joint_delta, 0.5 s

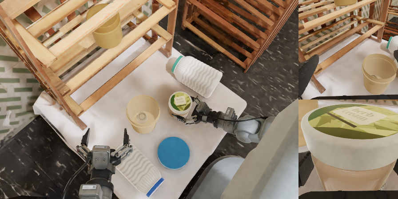R joints -92 75 19 80 10 28 0, 360 -187 37, 94 18 -29, 19 -98 0, 92. L joints 49 -10 20 -121 -56 -8 7, 420 118 341, 60 -72 -35, -77 -64 -1, 100. Camera 179 222 1057, 26 -32 -91, -77 -63 0

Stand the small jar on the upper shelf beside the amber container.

R485478506559526465479459 L500500500500500500500501
